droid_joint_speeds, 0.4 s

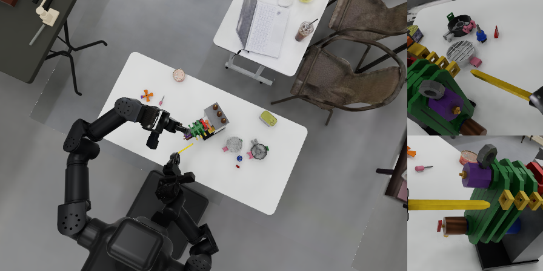R joints -2 -13 57 -123 -68 -12 -70, 367 57 198, 75 25 -62, -36 -63 -69, 16. L joints -64 39 -57 -78 -32 -58 -51, 506 70 290, 18 -61 -77, 11 79 -60, 66. Camera 423 -72 1383, 9 4 -100, 45 -89 0

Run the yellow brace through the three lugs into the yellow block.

[-0.16, -0.01, 0.08, 0.08, -0.12, -0.15, -0.04, 1.00, 0.00, 0.00, 0.00, 0.00, 0.00, 0.00, 0.00, 0.38]
